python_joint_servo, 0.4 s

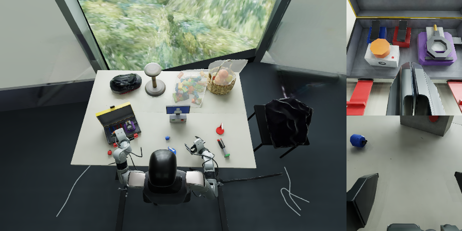R joints 8 -29 -5 -18 19 20 37, 283 -148 41, 76 55 -35, 58 -81 -1, 83. L joints -15 29 30 -29 -69 77 52, 312 298 89, 75 35 -56, 41 -91 -1, 0. Camera -144 -41 1193, 47 1 -88, 1 -100 0
right.servo_j([0.134, -0.505, -0.082, -0.308, 0.328, 0.350, 0.641])
right.gripper.move(0.083)
left.servo_j([-0.259, 0.506, 0.521, -0.504, -1.205, 1.340, 0.905])
left.gripper.move(0.000)

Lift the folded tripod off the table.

left.servo_j([-0.080, 0.454, 0.506, -0.661, -1.250, 1.270, 0.927])
